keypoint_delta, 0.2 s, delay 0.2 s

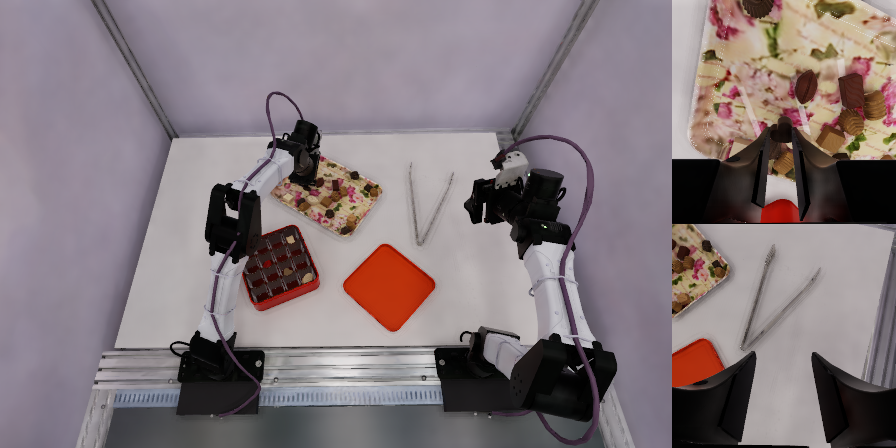R 327 746 491, -23 51 83, 96 0 27, 61. L -103 914 672, 10 88 47, 98 0 -21, 24. Camera 966, -2 87 50, 100 2 0

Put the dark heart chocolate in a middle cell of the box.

R500500500504500501496500499 L471445414502495504523494506
